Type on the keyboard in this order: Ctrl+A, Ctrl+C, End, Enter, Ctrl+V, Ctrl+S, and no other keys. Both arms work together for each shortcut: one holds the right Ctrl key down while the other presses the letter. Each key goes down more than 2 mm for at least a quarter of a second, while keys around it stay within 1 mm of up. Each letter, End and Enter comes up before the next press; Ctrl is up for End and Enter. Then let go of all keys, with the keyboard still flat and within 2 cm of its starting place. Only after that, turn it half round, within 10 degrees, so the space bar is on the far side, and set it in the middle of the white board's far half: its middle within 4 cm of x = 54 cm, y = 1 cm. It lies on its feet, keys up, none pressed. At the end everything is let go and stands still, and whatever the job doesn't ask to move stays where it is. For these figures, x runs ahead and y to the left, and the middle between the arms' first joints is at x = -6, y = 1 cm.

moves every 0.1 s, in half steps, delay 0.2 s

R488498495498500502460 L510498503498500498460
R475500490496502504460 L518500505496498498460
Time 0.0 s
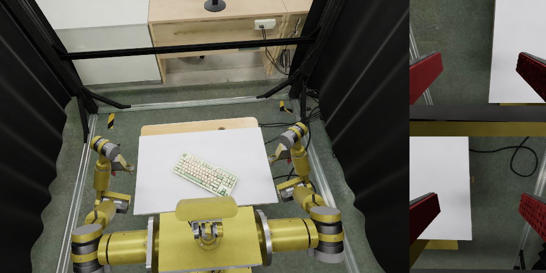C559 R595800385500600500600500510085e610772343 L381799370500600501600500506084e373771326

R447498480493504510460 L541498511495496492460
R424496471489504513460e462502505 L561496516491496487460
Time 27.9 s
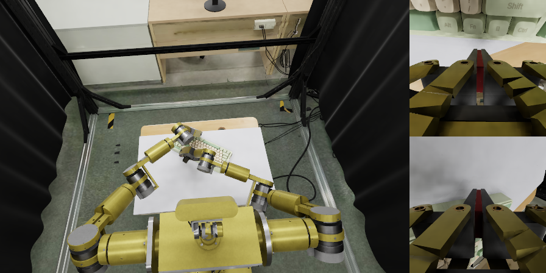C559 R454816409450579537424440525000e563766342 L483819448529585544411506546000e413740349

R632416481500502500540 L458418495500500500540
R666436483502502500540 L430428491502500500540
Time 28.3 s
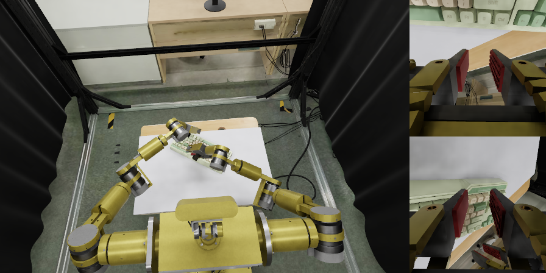C559 R478800405450579537424440526041e580771343 L475804447529585544412506547040e401740350

R649484486500500500532e583540460 L417482484500500500531
R605492491500502500516e545534461 L441490488500498500515
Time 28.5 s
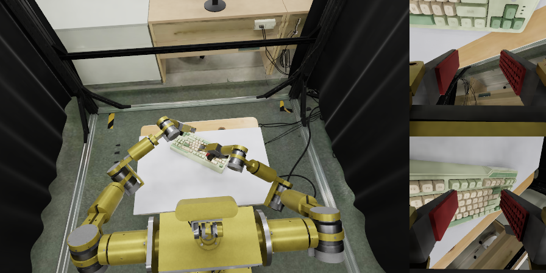C559 R497797402450579537424440525067e592775341 L465800445529585544412506547067e391741350

R559498494 L464496494500498500505
R526498496 L484498497
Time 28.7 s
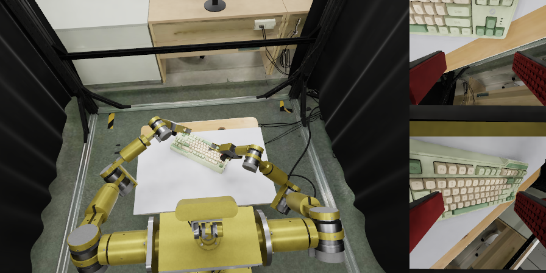C559 R509796401451579537424440526082e598778338 L457799444528585544411505546081e385742349

R508500501 L496500500
L498502500
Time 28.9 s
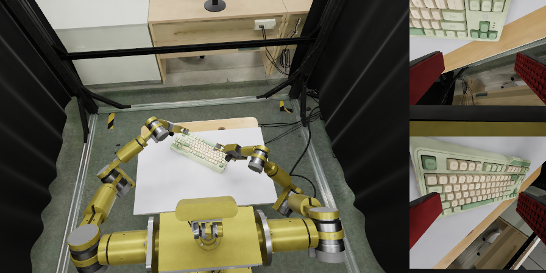C559 R513796401451579537424440526082e601779337 L456798443529585544411506546081e383742348

hold
hold
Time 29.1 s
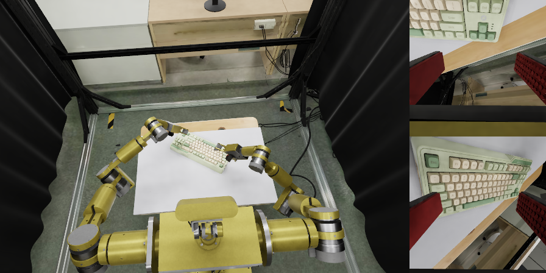C559 R513796401451579537424440526082e601779337 L456798443529585544411506546081e383743348

hold
hold
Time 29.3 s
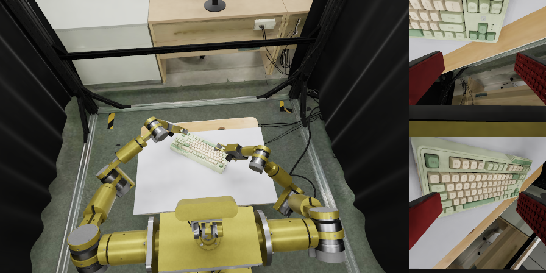C559 R513796401451579537424440526082e601779337 L456798443529585544411506546081e383743348

hold
hold
